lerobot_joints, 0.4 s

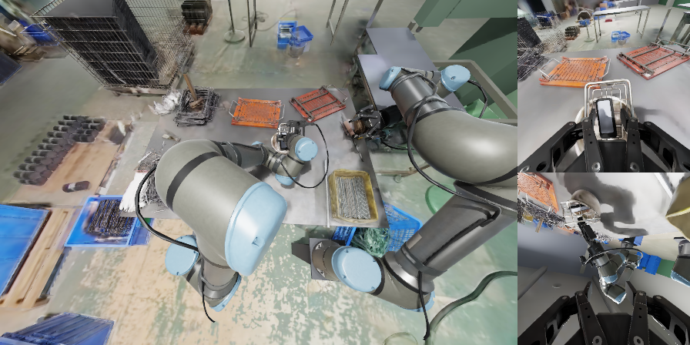R joints -106 -130 -65 -159 142 -15, 498 -342 266, -38 92 -9, -86 -39 -33, 67. L joints -122 -120 -111 -1 119 -24, 577 -88 111, 74 11 -66, 7 -99 -9, 53. Camera 66 6 753, 41 6 -91, 6 -100 -4
{"right_j1.pos": -105.9, "right_j2.pos": -129.5, "right_j3.pos": -65.5, "right_j4.pos": -158.9, "right_j5.pos": 142.0, "right_j6.pos": -15.0, "right_grip.pos": 76, "left_j1.pos": -122.2, "left_j2.pos": -119.5, "left_j3.pos": -110.7, "left_j4.pos": -1.2, "left_j5.pos": 119.4, "left_j6.pos": -24.5, "left_grip.pos": 60}

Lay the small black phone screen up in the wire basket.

{"right_j1.pos": -105.9, "right_j2.pos": -129.5, "right_j3.pos": -65.5, "right_j4.pos": -158.9, "right_j5.pos": 142.0, "right_j6.pos": -15.0, "right_grip.pos": 76, "left_j1.pos": -123.7, "left_j2.pos": -115.8, "left_j3.pos": -112.1, "left_j4.pos": -4.1, "left_j5.pos": 120.3, "left_j6.pos": -25.8, "left_grip.pos": 60}
